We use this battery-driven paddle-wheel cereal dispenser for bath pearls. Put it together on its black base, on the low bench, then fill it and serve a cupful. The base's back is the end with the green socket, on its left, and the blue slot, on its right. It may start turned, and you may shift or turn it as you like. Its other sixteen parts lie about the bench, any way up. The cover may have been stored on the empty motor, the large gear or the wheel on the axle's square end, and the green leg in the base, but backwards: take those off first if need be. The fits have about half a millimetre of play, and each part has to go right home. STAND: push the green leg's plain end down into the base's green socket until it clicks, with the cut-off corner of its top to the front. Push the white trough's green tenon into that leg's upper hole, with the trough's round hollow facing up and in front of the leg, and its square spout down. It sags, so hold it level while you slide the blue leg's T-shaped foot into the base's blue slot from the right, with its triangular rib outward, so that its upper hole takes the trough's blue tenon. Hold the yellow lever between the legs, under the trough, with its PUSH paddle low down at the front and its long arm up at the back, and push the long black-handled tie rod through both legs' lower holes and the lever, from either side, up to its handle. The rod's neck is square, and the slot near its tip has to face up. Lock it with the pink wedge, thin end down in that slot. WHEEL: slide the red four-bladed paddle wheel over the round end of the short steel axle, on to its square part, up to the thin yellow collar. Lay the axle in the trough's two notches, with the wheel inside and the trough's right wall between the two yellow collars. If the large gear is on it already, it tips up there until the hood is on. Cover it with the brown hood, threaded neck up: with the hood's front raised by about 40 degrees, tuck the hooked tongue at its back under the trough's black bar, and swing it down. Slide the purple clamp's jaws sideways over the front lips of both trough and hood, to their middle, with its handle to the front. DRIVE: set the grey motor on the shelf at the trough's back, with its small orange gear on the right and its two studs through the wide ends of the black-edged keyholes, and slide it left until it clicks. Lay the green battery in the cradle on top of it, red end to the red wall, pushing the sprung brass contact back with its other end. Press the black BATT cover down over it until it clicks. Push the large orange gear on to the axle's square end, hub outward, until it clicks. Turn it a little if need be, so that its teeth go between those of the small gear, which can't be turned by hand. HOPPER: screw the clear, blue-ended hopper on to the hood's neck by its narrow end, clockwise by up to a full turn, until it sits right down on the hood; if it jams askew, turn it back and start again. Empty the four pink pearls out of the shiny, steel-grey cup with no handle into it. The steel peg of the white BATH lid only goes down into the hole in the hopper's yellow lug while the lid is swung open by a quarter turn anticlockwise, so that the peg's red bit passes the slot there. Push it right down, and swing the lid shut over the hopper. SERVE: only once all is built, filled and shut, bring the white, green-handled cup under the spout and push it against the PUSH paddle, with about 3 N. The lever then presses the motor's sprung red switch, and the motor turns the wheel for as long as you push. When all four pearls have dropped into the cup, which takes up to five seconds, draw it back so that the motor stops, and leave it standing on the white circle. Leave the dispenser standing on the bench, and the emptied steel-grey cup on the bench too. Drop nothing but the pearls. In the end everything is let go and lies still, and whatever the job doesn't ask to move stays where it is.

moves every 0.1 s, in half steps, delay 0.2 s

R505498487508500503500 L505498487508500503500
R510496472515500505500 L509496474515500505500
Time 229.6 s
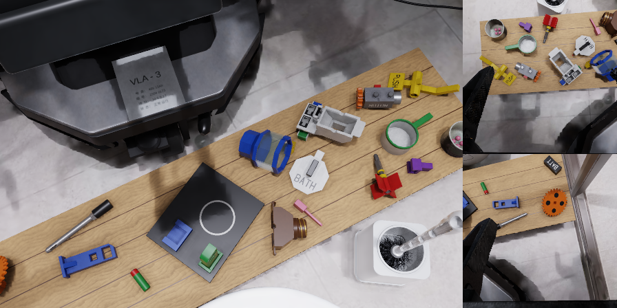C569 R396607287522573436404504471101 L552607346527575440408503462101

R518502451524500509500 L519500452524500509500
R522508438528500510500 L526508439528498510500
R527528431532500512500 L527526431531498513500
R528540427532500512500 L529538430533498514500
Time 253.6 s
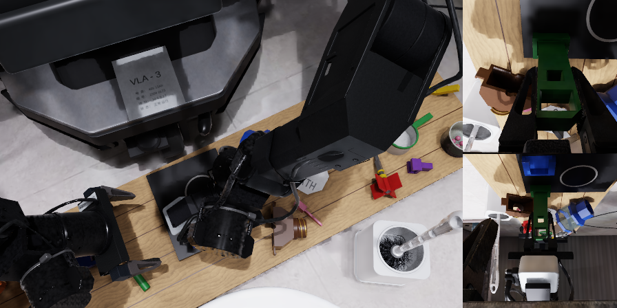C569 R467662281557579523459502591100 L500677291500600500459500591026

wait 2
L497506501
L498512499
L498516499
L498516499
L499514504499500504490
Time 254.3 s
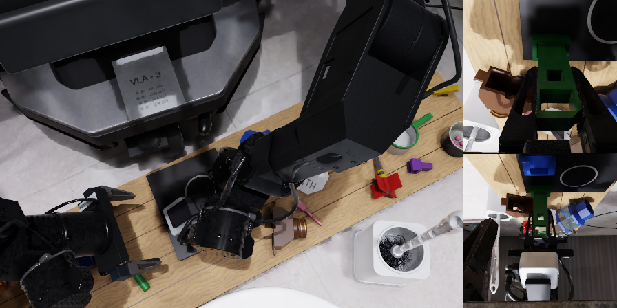C569 R467662281557579523459502591100 L500678291500600500459500591026

L502514507
L501508504
L501506504
L501506504
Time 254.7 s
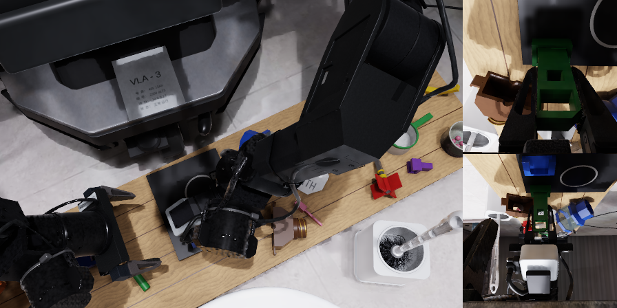C569 R467662281557579523459502591100 L500680292498600499459500591026

L499506504
L499504504
L501504504
L501504504
L499504504
L499504504
L499504504
L499504504
L499504504
L499504504
L499504504
L499504502
L497502501
L497502503502500501515
L499502504502500501515
L499502504500500500513
L504496495
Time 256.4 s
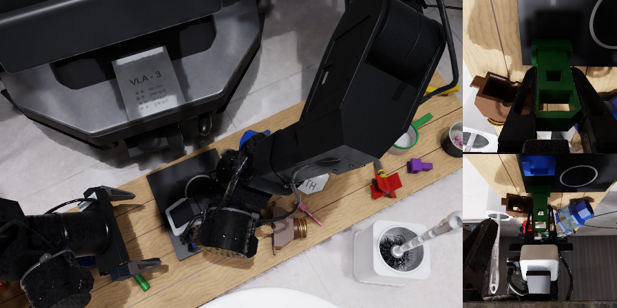C569 R467662281557579523459502591100 L500681292497600499459500591032

L503492492
L502492494
L502494494
L499472496
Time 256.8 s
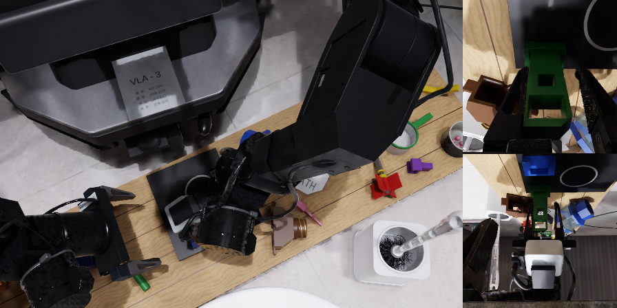C569 R467662281557579523459502591100 L499682293497600500459499591040

L497452501
L496424499
L496410499
L496442499
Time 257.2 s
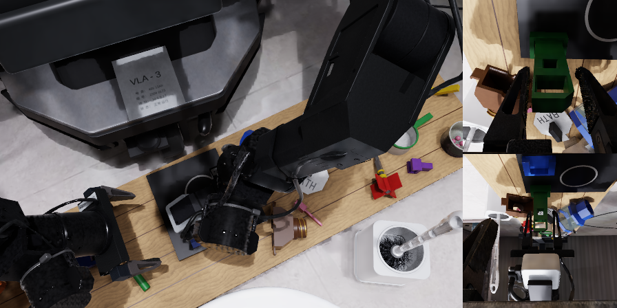C569 R467662281557579523459502591100 L500676292498600499458500591040

L496476501
L496500505
L496502505
L496502505
